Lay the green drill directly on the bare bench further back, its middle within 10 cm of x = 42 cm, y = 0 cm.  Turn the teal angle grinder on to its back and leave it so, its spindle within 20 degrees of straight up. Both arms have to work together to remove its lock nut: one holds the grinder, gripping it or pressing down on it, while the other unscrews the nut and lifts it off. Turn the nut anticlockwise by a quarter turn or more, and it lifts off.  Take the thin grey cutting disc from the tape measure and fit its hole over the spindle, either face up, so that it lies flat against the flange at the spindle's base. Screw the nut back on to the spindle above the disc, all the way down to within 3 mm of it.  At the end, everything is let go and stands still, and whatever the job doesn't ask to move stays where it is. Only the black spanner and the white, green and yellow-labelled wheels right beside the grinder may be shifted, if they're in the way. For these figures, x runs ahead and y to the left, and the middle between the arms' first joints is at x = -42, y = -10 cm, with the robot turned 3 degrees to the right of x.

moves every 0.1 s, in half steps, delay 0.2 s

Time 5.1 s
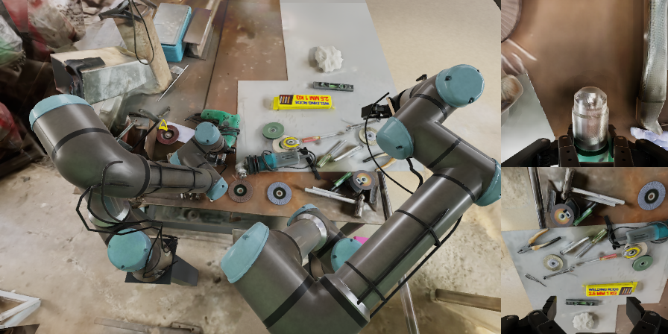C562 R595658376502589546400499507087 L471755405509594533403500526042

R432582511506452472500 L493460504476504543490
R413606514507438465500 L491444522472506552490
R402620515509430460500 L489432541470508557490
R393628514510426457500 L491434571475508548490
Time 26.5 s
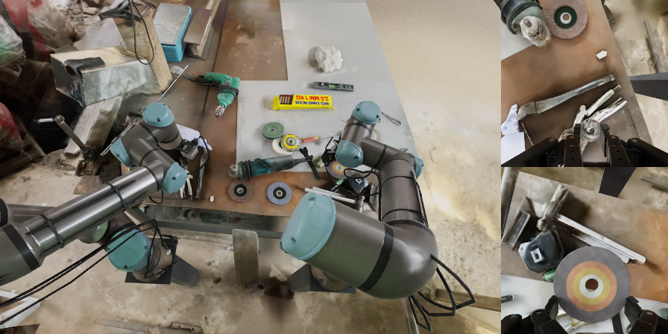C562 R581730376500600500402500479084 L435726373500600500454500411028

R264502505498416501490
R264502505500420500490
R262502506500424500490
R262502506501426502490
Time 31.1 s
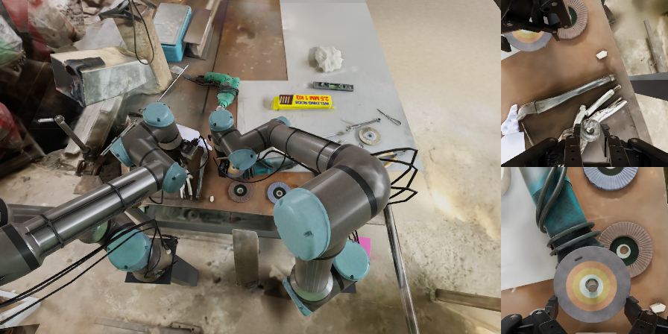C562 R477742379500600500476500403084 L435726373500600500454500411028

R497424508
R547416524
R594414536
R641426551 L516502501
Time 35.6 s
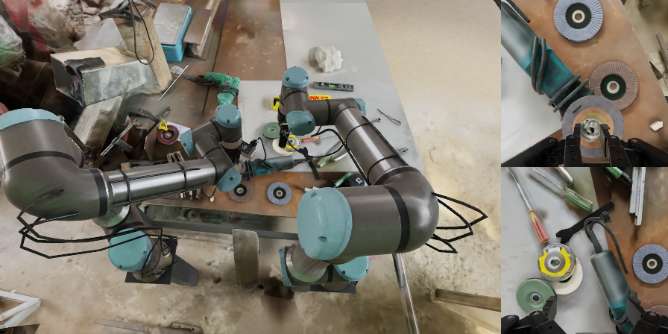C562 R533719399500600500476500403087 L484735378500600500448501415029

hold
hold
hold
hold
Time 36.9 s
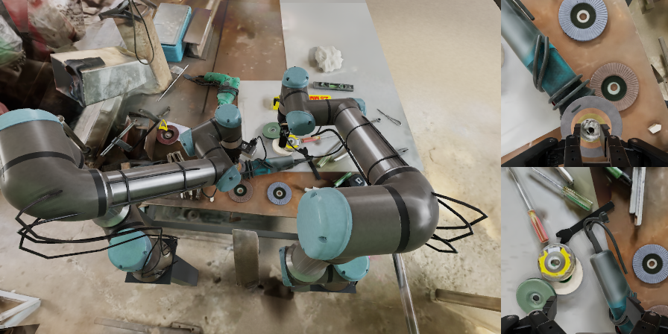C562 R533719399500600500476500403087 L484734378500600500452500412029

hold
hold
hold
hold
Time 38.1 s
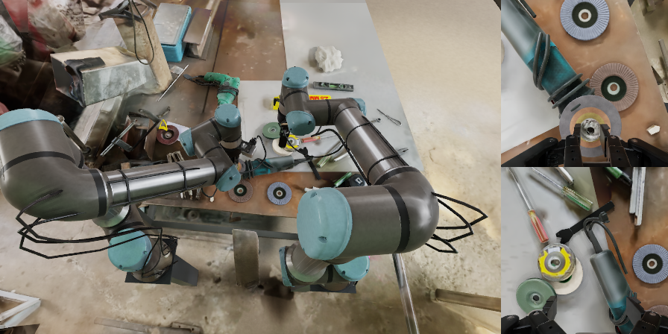C562 R533719399500600500476500403087 L484734378500600500454500411029

L499508498
L500500500
hold
L499498498
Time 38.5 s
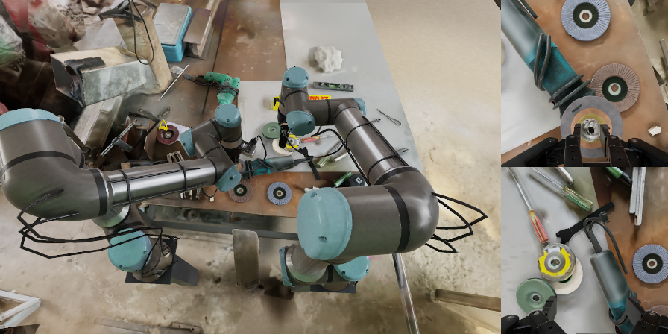C562 R533719399500600500476500403087 L484734378501600500454500411029

L500496500
L500496500
hold
hold
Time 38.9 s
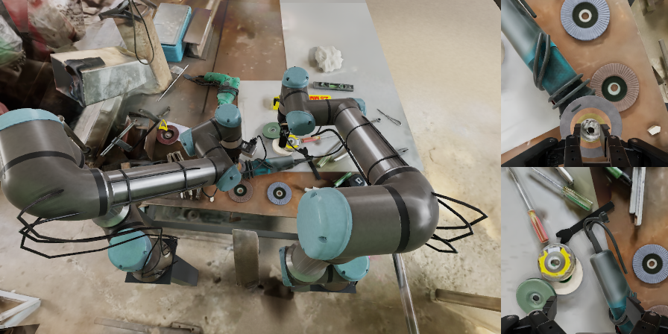C562 R533719399500600500476500403087 L484734378500600500454500411029

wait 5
L499500498
L496500497502500499490
hold
L496502497
L497502499
hold
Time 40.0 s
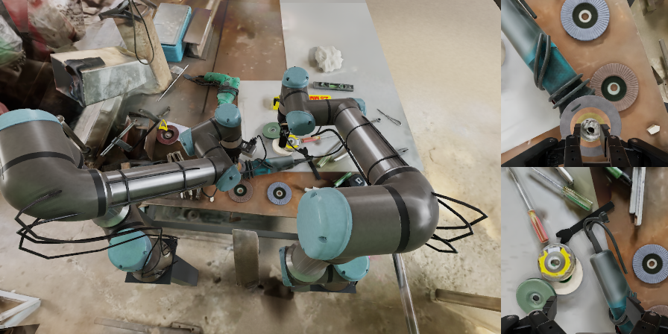C562 R533719399500600500476500403087 L484734378500600500454500411029

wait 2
L500502500
L500504500
L500504500
L500506500
L500508500
L500508500
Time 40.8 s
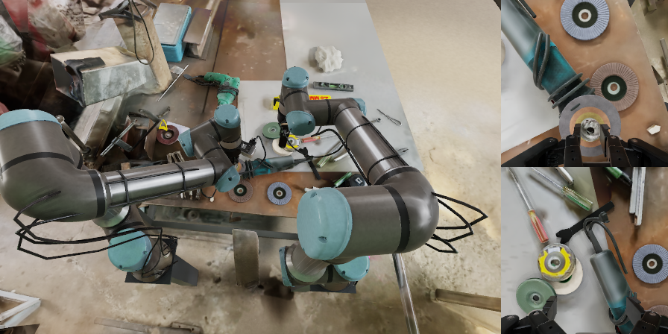C562 R533719399500600500476500403087 L483734378501600501454501411029

L500508500
L500508500
L500506500
L500506500
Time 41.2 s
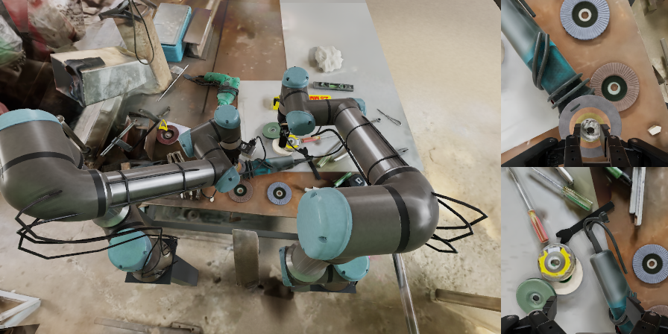C562 R533719399500600500476500403087 L483735378501600501454501411029

L500506500
L500504500
L500504500
L500504500
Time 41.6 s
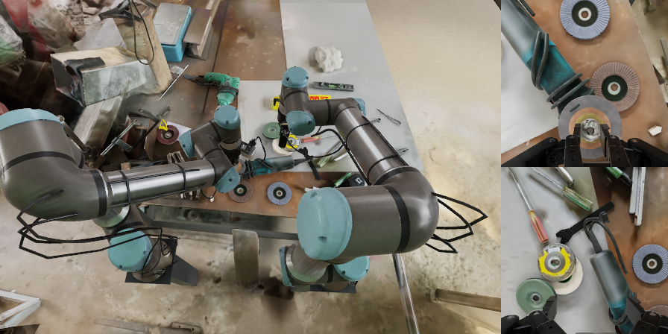C562 R533719399500600500476500403087 L483735378500600501454501411029

hold
L500504500
hold
hold
L499502498
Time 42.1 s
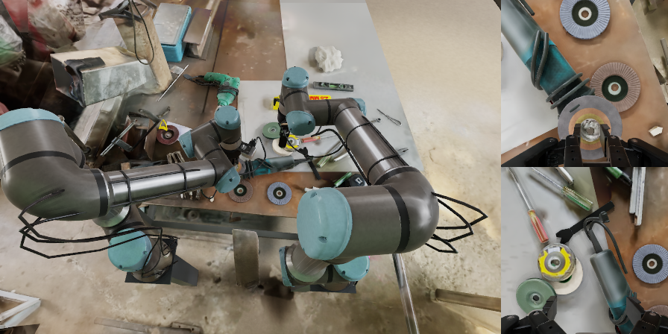C562 R533719399500600500476500403087 L483736378501600501454501411029

L499500498
hold
L497498499
L497498499
L497496499
L497496499
L497496499
L499496498
L499494498
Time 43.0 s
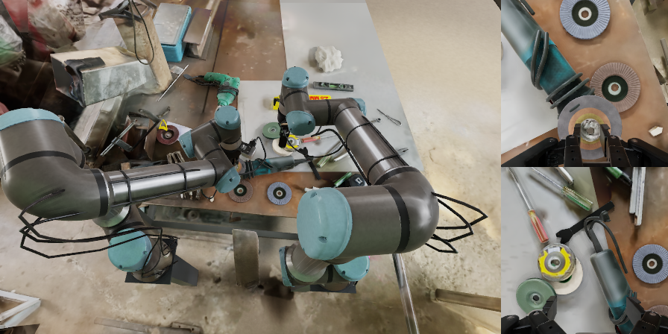C562 R533719399500600500476500403087 L483736378500600500454500411029

L499494498
L498496501
hold
L499500503
L501502502
L502504504
L504504503
L504506503
L503506501
L502506499
L502506499
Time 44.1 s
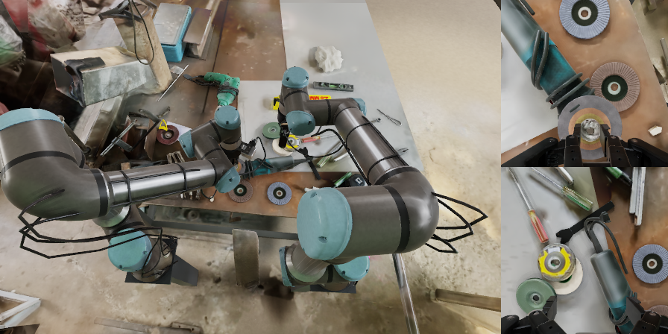C562 R533719399500600500476500403087 L483736378500600500454500411029

L501506497
L500504496
L498504496
L496502495
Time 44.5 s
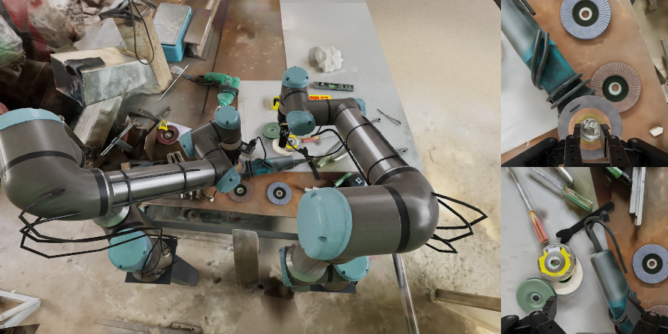C562 R533719399500600500476500403087 L483736378501600501454501411029

L496502495
L495502498
L496500500
L496500502
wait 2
L499500503
L502500504
L502500504
L504502503
L504504500
L504506500
L504506498
L504504498
L503506496
L502506495
L500504496
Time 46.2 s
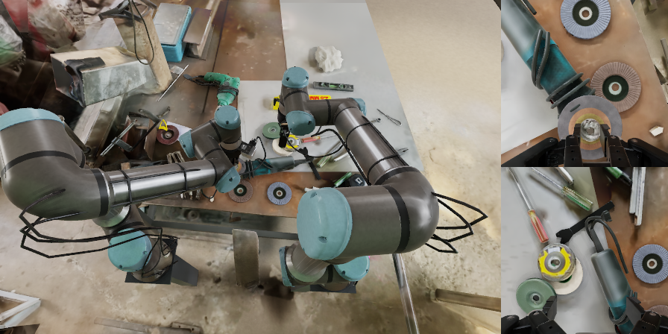C562 R533719399500600500476500403087 L484736378501600501454501411029

L497504495
L497502495
L496500495
L494500496
L495498498
L496498500
L496500502
L497502504
L500502504
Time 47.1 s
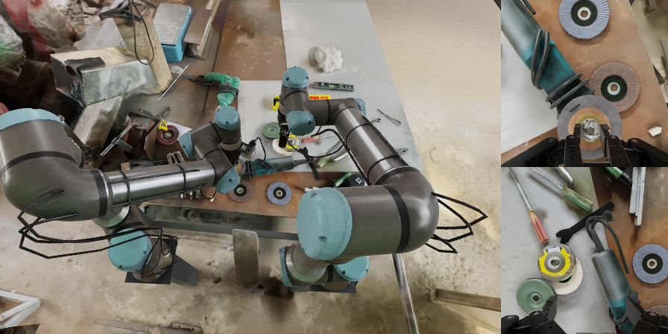C562 R533719399500600500476500403087 L483736377500600500454501411029

L502504504
L504506503
L505506502
L504504500
L504504500
L504502498
L505500496
L505500496
L502498495
L502498495
L500498496
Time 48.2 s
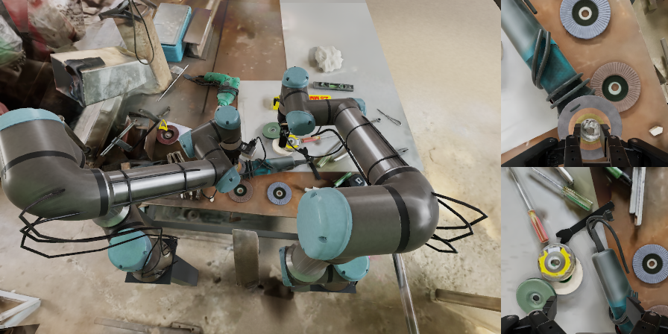C562 R533719399500600500476500403087 L483736378500600500454501411029

L500498496
L499500498
L497502499
L497504499
L498506501
L496506502
L497506504
L500508504
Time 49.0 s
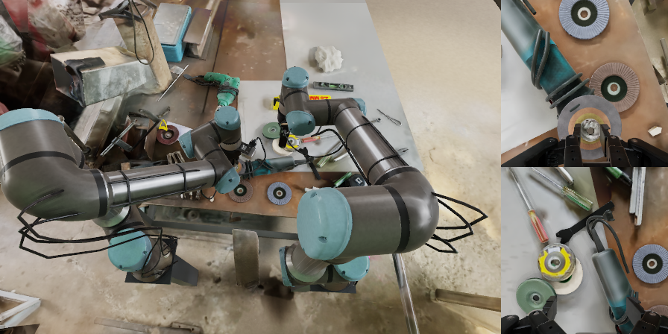C562 R533719399500600500476500403087 L483736377500600500454501411029

L500508504
L502508504
L501506502
L503504501
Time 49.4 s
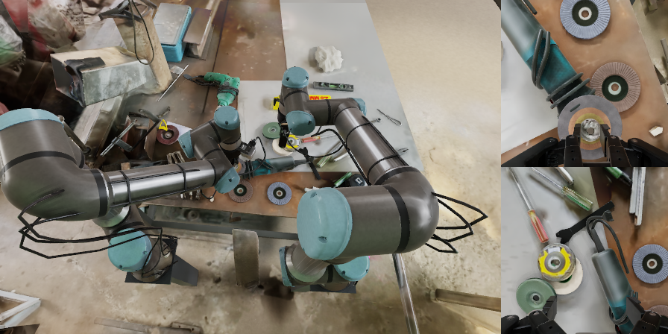C562 R533719399500600500476500403087 L483736378501600501454501411029

L502502499
L502500499
L503498496
L503498496
L502498495
L500498496
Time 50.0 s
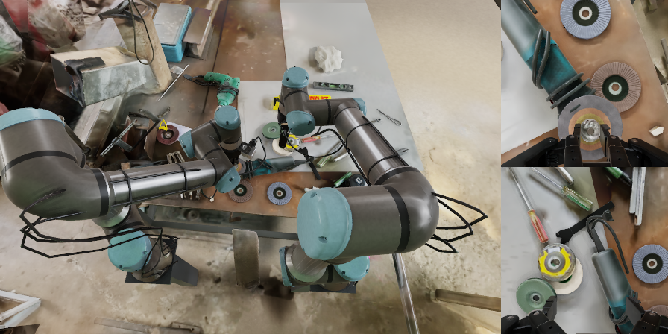C562 R533719399500600500476500403087 L483736378500600500454501411029

L501498497
L499500498
L499502498
L497504499
L497504499
L496506502
L496506502
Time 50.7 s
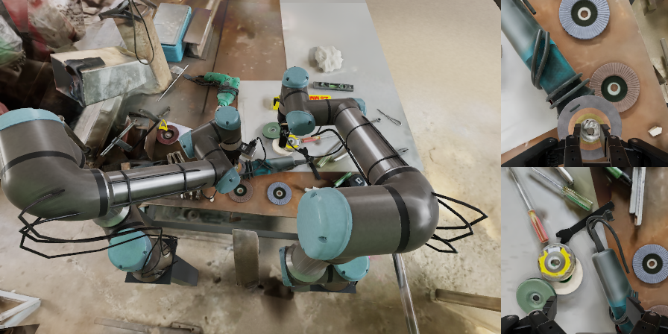C562 R533719399500600500476500403087 L483736377500600500454501411029

L497506504
L497504504
L497504504
L499504503
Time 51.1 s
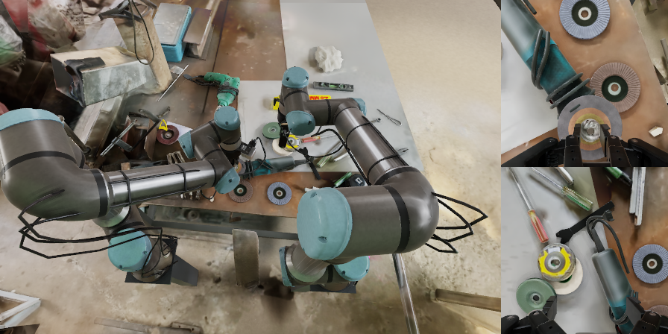C562 R533719399500600500476500403087 L483736377501600501454501411029

L499502503
L501502502
hold
L503500501
hold
L502500499
hold
L502500499
L501500497
hold
L499498498
hold
L497498499
L497500499
L496504502
L496504502
L497506504
L498506505
L500508504
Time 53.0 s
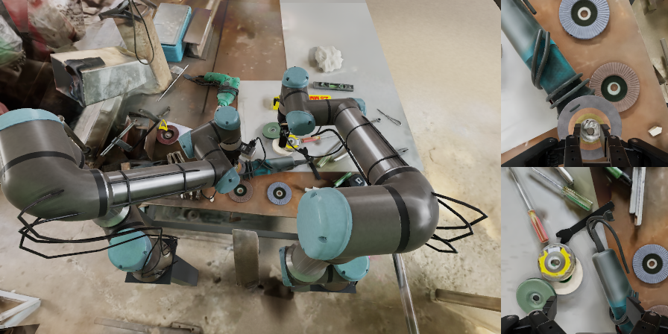C562 R533719399500600500476500403087 L483736377501600501454501411029

L500508504
L502508504
L503506501
L503504501
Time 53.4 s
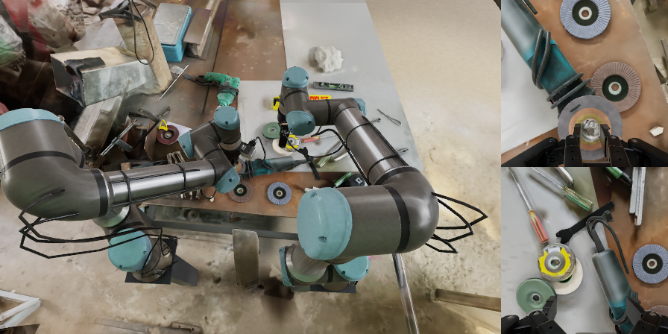C562 R533719399500600500476500403087 L483736378501600501454501411029

L500500500
hold
L496490497
L497488499
L497490499
L500490500
L500494500
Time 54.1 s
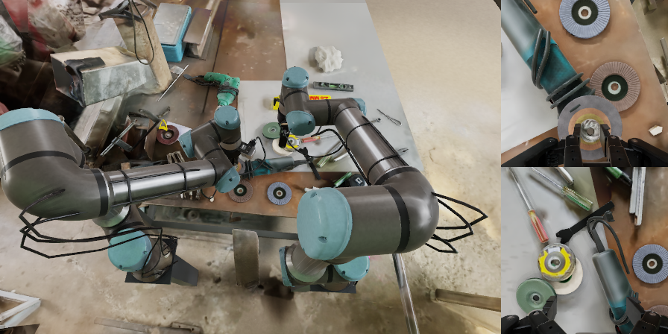C562 R533719399500600500476500403087 L483736378500600500454500411029

L501496502
hold
hold
hold
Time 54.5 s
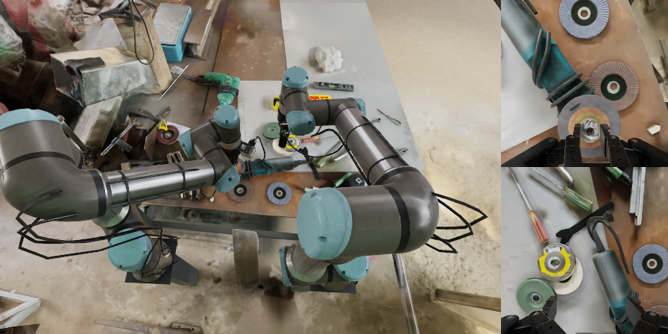C562 R533719399500600500476500403087 L483735378500600500454500411029

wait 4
L499502498500490500490
L499502498500480500490
L499502498500466500490
L499502498500456500490
L499502498500450500490
L498502496500448500490
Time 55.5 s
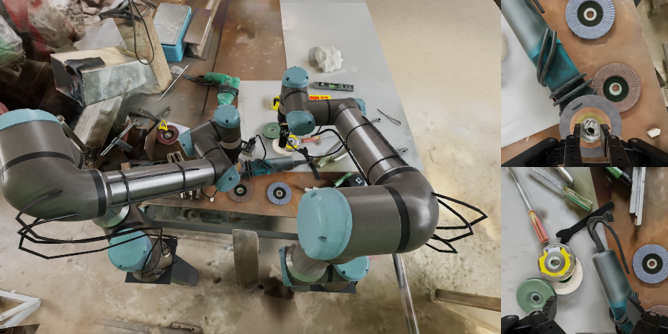C562 R533719399500600500476500403087 L483735378500600501460501408029

L498502496500456500490
L498502496500466500490
L499504498500478500490
L499506498500488500490
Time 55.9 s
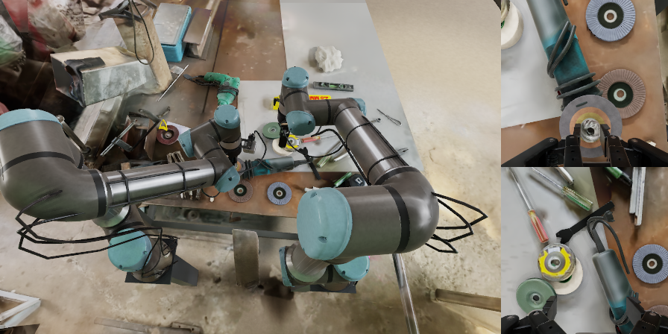C562 R533719399500600500476500403087 L483735378500600501480501402029

L499508498500494500490
L499508498
L499508498
L499508498
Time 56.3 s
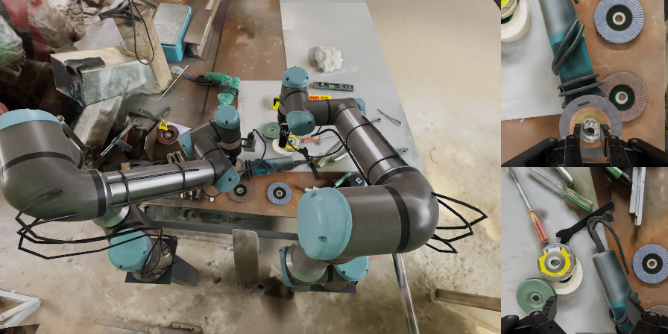C562 R533719399500600500476500403087 L483735378501600501487501401029

L499506498
L499504498
hold
hold
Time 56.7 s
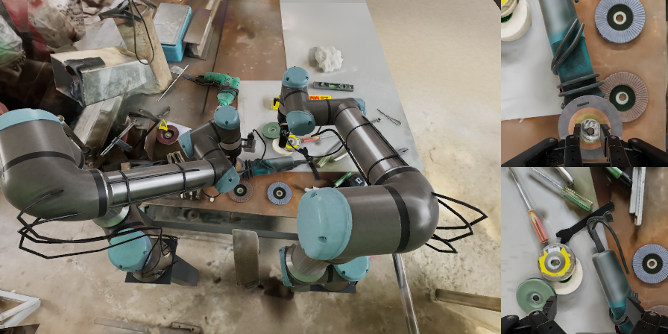C562 R533719399500600500476500403087 L483736378500600501487501401029

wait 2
L500500500498516501490
L500500500498530501490
L500502500498558501490
L502502504500580500490
L502502504500598500490
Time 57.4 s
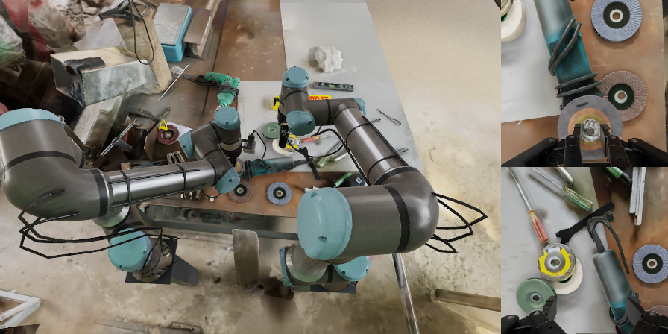C562 R533719399500600500476500403087 L483736377500600500482500402029

L502502504500610500490
L502504504500612500490
L504506503500612500490
L501506502500594500490
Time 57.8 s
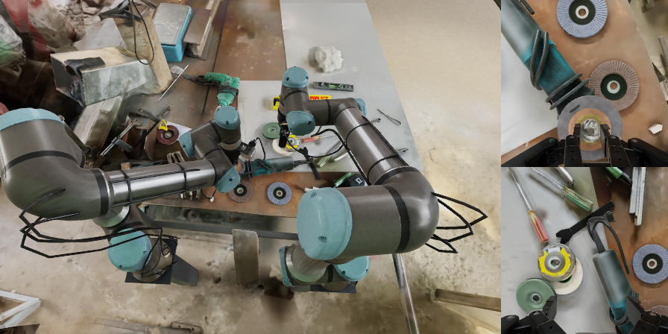C562 R533719399500600500476500403087 L483736378500600500447500415029

L501506502500576500490
L501504502500552500490
L501504502500532500490
L501502502500516500490
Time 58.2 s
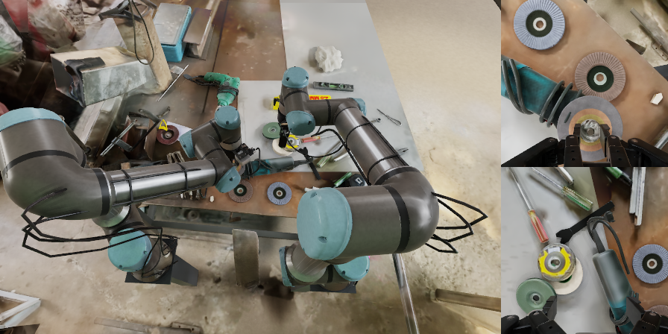C562 R533719399500600500476500403087 L483737378500600500418500443029

L500502500500508500490
hold
hold
hold
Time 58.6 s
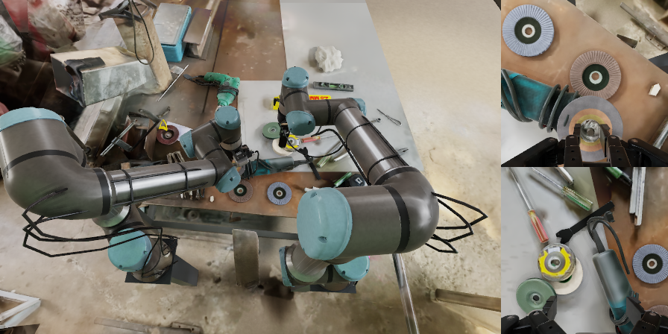C562 R533719399500600500476500403087 L483737378500600500412500452029

L501502502500514500490
L501502502500526500490
L503502501500554500490
L503502501500578500490
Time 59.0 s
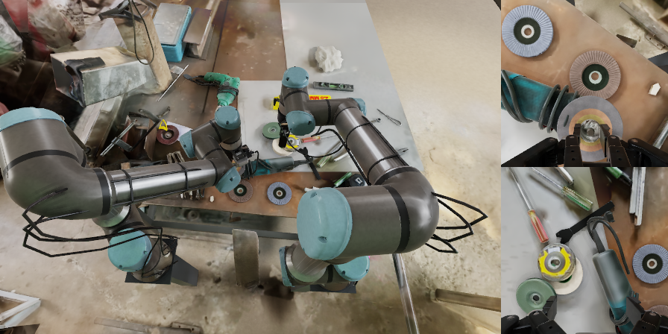C562 R533719399500600500476500403087 L483737378500600500412500453029

L503502501500600500490
L503500501500616500490
L504500500500624500490
L504500500500626500490
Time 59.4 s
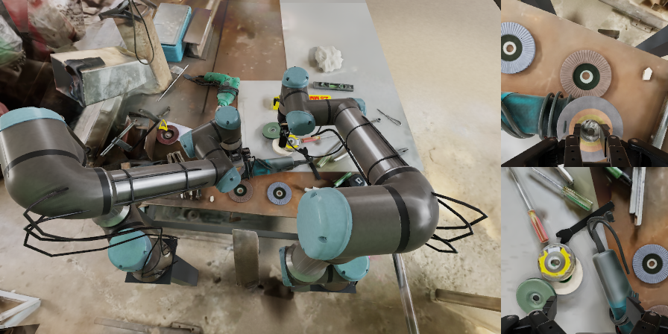C562 R533719399500600500476500403087 L483737378500600500402500480029

L504500500500614500490
L504500500500600500490
L500500500500500500490
L500500500500500500490
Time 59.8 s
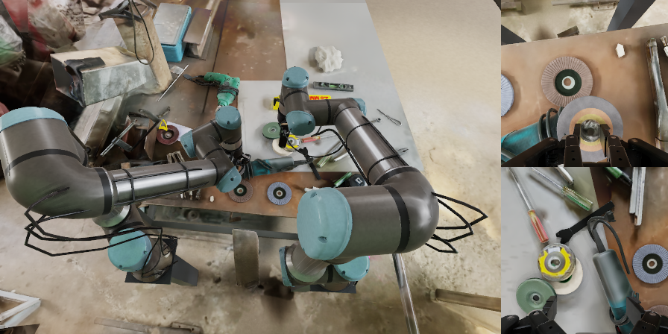C562 R533719399500600500476500403087 L484737378500600500405500530029

L500498500500484500490
L498496501500486500490
L497494499500494500490
L497492499
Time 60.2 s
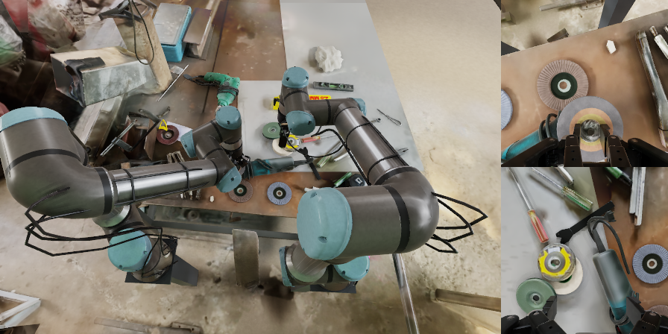C562 R533719399500600500476500403087 L484737378500600500407500538029

L500490500
L500492500
L503492501
L504492503
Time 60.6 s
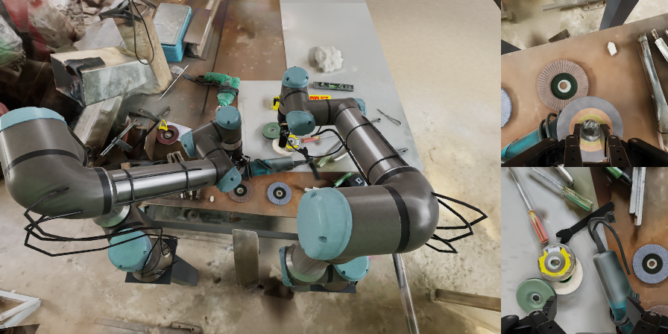C562 R533719399500600500476500403087 L483737378500600500407500536029

L504492503
L504494503502500499514
L503494501502500499512
L501496502500500500512
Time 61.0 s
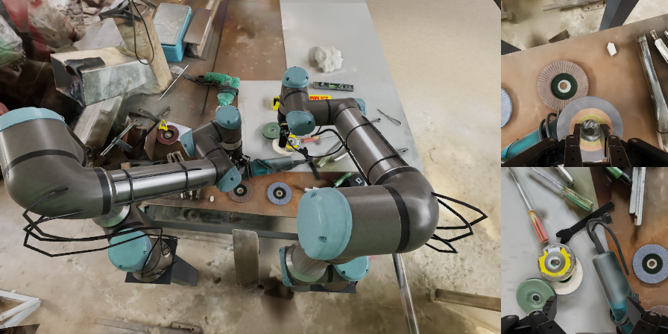C562 R533719399500600500476500403087 L483736378500600500407500536029

L500498500500500500512
L500500500500500500512
hold
hold
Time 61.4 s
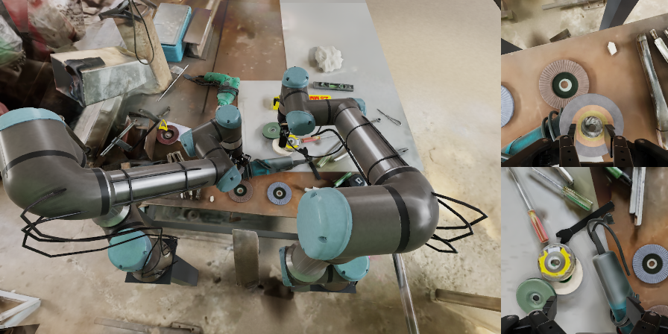C562 R533719399500600500476500403087 L484736378500600500407500536041

hold
L497502499
L496502495
L495502494
L495502494
L495500494
L495500494
